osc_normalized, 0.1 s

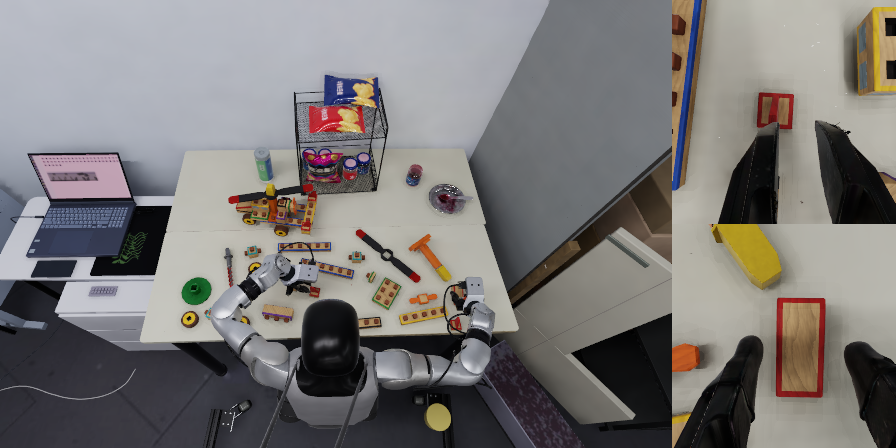R 269 -426 47, 68 0 -73, 0 -100 -1, 45. L 280 75 82, -8 -52 -85, -99 13 1, 20. Camera -157 8 1169, 53 -2 -85, -1 -100 2

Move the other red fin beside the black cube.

[-0.006, -0.004, 0.019, 0.000, 0.000, 0.000, -0.09, 0.018, 0.007, -0.002, 0.012, -0.007, -0.007, 0.52]
